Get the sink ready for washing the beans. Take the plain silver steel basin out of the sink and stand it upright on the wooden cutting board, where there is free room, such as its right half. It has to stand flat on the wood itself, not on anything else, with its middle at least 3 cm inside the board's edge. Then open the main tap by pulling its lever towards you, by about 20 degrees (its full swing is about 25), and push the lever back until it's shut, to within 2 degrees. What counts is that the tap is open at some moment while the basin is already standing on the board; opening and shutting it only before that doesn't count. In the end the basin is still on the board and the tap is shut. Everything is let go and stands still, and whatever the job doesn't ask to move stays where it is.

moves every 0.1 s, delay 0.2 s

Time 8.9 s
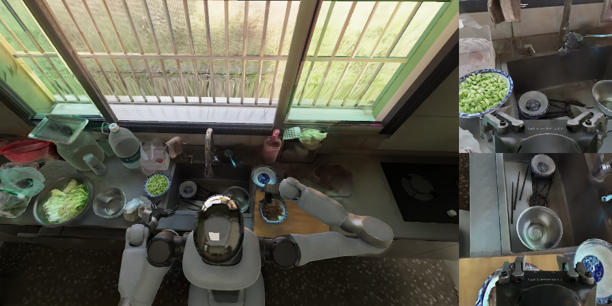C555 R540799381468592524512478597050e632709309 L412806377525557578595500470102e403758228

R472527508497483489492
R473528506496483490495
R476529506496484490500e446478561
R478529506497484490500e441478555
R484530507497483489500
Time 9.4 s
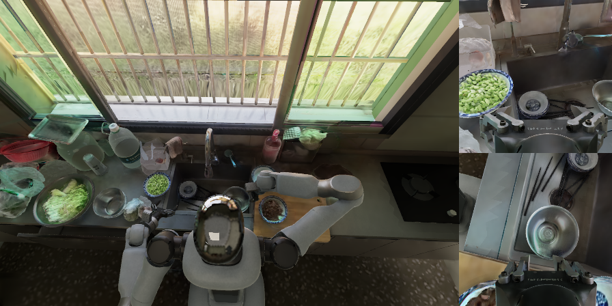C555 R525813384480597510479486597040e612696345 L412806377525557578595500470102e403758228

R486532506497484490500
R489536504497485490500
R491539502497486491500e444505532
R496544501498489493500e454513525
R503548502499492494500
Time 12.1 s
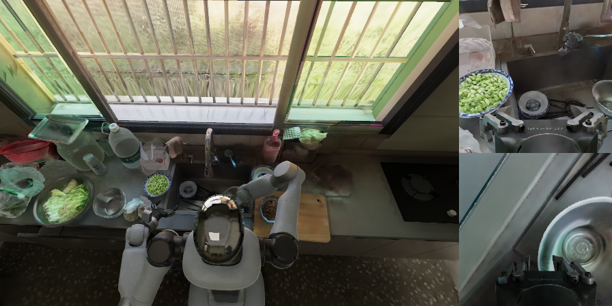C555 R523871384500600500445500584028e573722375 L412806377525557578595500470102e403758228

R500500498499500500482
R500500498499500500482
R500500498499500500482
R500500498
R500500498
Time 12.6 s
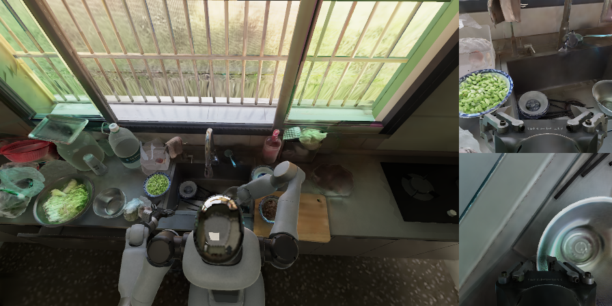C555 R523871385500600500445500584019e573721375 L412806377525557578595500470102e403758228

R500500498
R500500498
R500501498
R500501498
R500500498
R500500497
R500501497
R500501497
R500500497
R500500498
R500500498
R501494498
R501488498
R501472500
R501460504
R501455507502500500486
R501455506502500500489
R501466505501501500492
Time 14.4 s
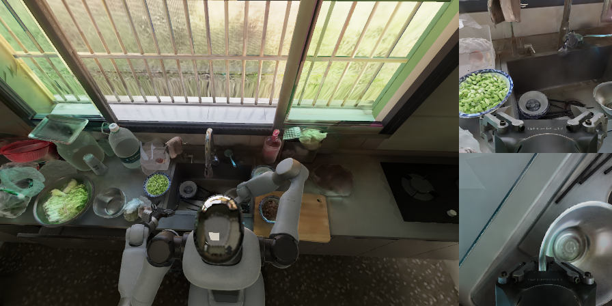C555 R523858383500600499444501583009e576713374 L412806377525557578595500470102e403758228

R501475507502501501493
R501487507502501501493
R501493506
R501497506
R501497507
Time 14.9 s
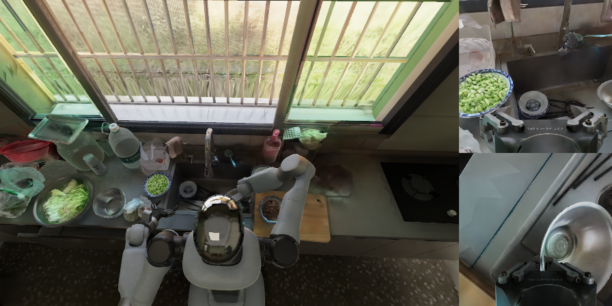C555 R523849382500600499445501583008e578704372 L412806377525557578595500470102e403758228

R501497507
R501497507
R501498506
R501499504
R501499503
R501500502
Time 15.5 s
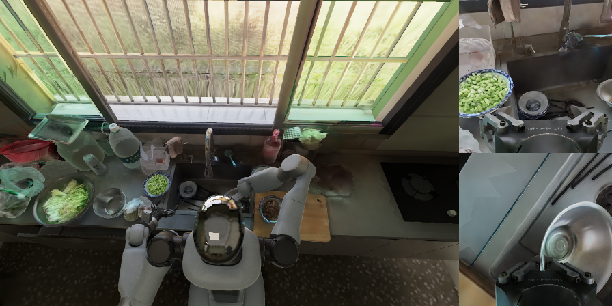C555 R523848383500600500445500584008e579704372 L412806377525557578595500470102e403758228

hold
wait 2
R496497499
R491493498500499500493
R482482495502497501493
R473473492504495503493
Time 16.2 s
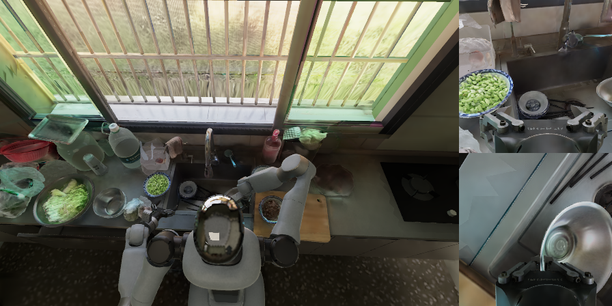C555 R523847384500600501446500584008e579702371 L412806377525557578595500470102e403758228

R471462490506493506493
R475455490508492507493
R489450493509492507493
R499448494509491508493
R513450496508492508493
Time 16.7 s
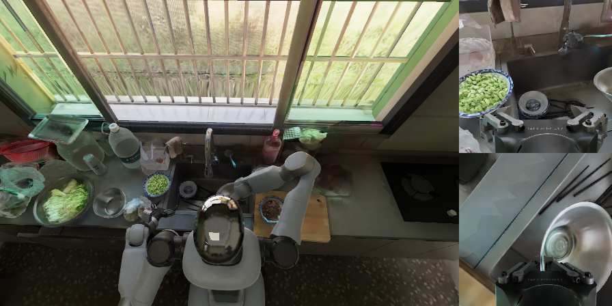C555 R513828382492599513438485577008e584690365 L412806377525557578595500470102e403758228

R522453496508493507493e538457454
R530457497507496507493e541463446
R534460496507497506493
R538464496506501506493
R539466493505503506493
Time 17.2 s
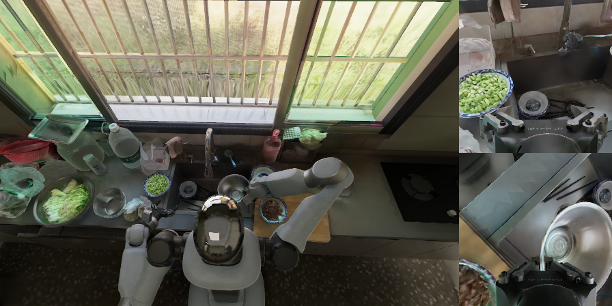C555 R526805383478594526434466567008e603674342 L412806377525557578595500470102e403758228

R542469493504504505493
R543471492503505503493
R544473492502506502493e536527419
R544475492502506502493e530536421
R543478492501506502493
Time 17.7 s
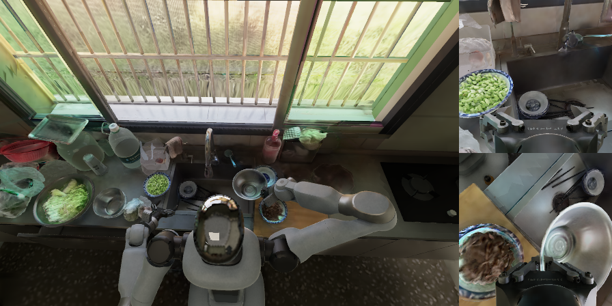C555 R549791379476591533441459570008e623674305 L412806377525557578595500470102e403758228

R545481491501505501493
R549484492502505500493e487486444
R554487490501506500493
R556492488501507499493
R557496486500508499493
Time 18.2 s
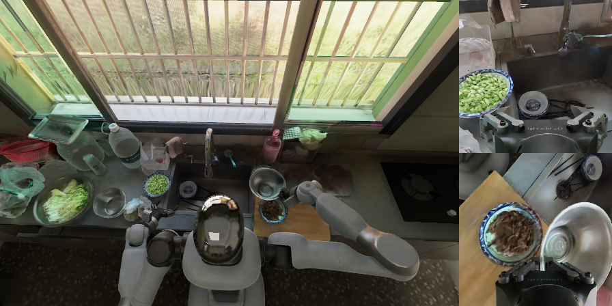C555 R572783373476590535448457574008e625678274 L412806377525557578595500470102e403758228

R555500483500507499493
R555503483500507499493
R553507480500507499493
R552510479500507499493
R549515477500507500493
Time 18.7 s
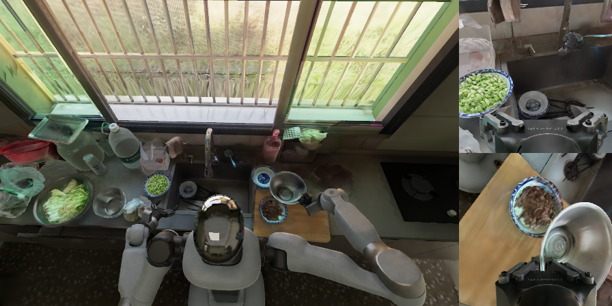C555 R598784365481590538456457579008e615668262 L412806377525557578595500470102e403758228

R547518476500507500493e493493497
R544522474499507500493e496495501
R543526473499506499493
R537531475499505500493
R531534477500504501493
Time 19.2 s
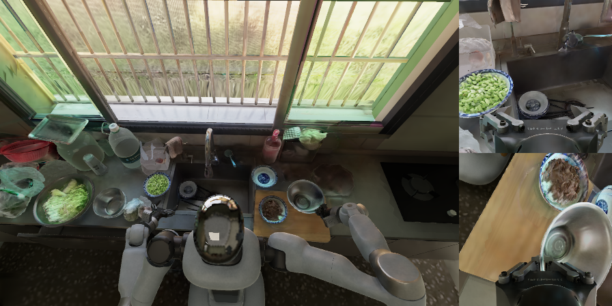C555 R621795353486591540464458583008e614667259 L412806377525557578595500470102e403758228

R524534481
R521533484e513511513
R512526491e512509514
R508521492
R503512497
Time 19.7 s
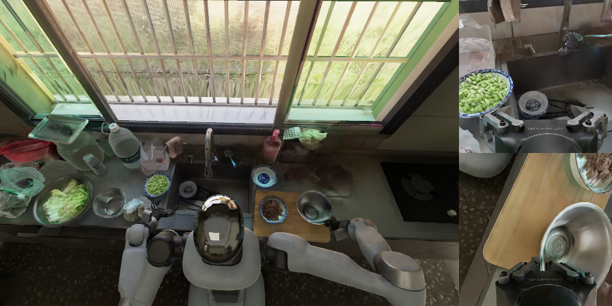C555 R633811345487590541467457584008e618672262 L412806377525557578595500470102e403758228

R501508497
R499504498
R498503497
R498503497
R497503497
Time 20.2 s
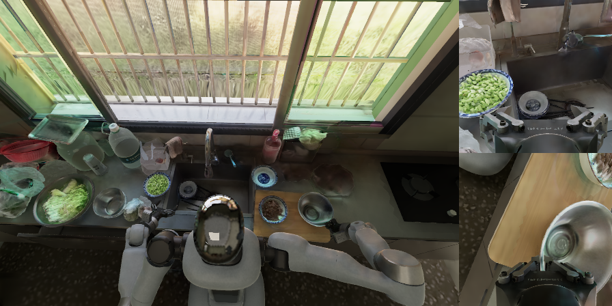C555 R634814345487590541467457584008e620674264 L412806377525557578595500470102e403758228

R497503497
R497503497
R497503497
R497503497
R497503497
R497503497
R497503497
R497503497
R497503497
R497503497499499500532
R497503497499499500532
R497501497499500501526
R499500499499500501509
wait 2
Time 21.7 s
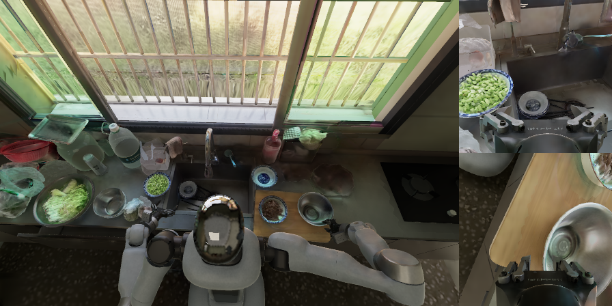C555 R633815344486591540467458584039e620674264 L412806377525557578595500470102e403758229

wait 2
R502492497 L504500505500500499500
R502486493 L509501509500499497500
R508470488500500499507 L519501519501499494500
R509458484501500499507 L526502527502499492500e483515521
R515453485501501499523 L534502534502499490485e479519529
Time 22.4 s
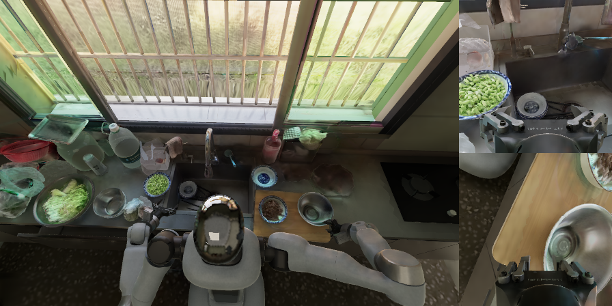C555 R634810341485591539467458584041e617670263 L415806381526556579596496471102e402763233

R516456485500501499519e472467500 L539504537501498490485
R515467491501500499521e479473507 L542503540502498489472
R513478491500500499512 L543501540502499488480e494530539
R506489495500500499507 L541503539502498488473e492525541
R505495499 L541503539502498489482
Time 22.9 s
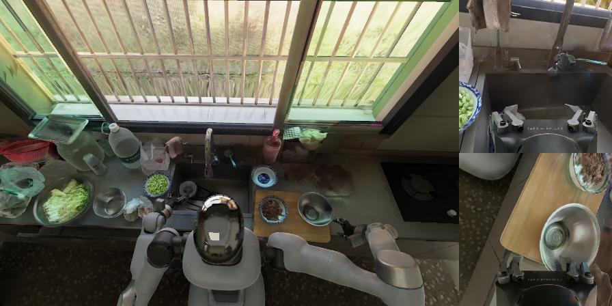C555 R639792335485590540467457584070e607658261 L435806401533547582594479474074e400777249

R501498501e498493511 L542504539501498488481
Re497491513 L540504541502498488489e508525543
R501499498 L539506542502498489492e503520544
L537509541501499491500
L533509538500499493500
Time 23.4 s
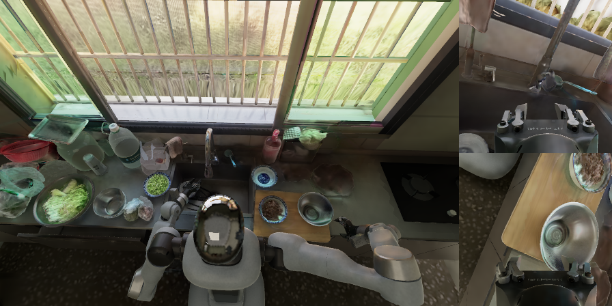C555 R640791335486590540466457584071e605655264 L455807421538536585589461476049e403790269

Re498492513 L526509534500499495500
Re498492516 L517507525e498505529
L511507516e489499522
L504505507
L502502502
